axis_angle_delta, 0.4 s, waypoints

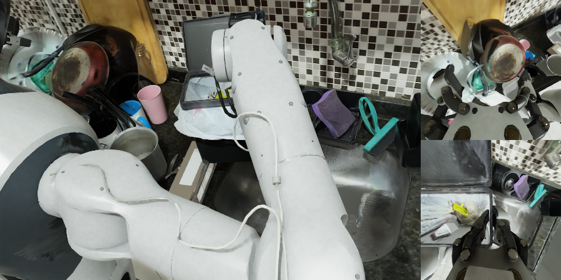R 408 -270 267, 61 32 -72, 44 -90 -3, 6. L 357 445 335, 75 -31 -58, -39 -92 -1, 121. Camera -140 -598 731, 54 50 -68, 51 -83 -21

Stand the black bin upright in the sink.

right position: -2.9 -5.7 -1.5; rotation: -0.02 0.02 -1.00 3.6; gripper: 0.0
